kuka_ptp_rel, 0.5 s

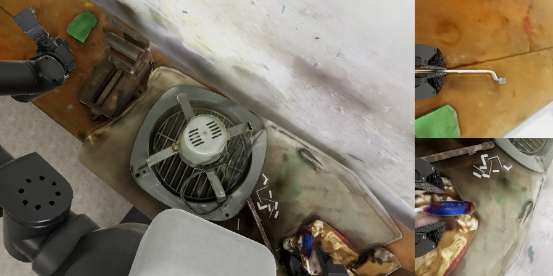R joints 47 -24 -11 -145 3 50 36, 252 -241 46, 49 34 -80, 57 -82 0, 47. L joints -57 87 -111 -94 147 -34 39, 269 720 19, 14 63 -76, 97 -22 0, 5. Camera 164 32 1105, 15 12 -98, 61 -79 0

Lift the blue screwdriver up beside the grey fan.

R: PTP_REL {A1 -0.37, A2 0.08, A3 0.78, A4 0.51, A5 0.48, A6 0.30, A7 -0.67}
R: GRIP(0.0)
L: PTP_REL {A1 0.29, A2 -0.57, A3 -0.13, A4 0.64, A5 0.52, A6 -0.38, A7 -0.72}
L: GRIP(27.1)
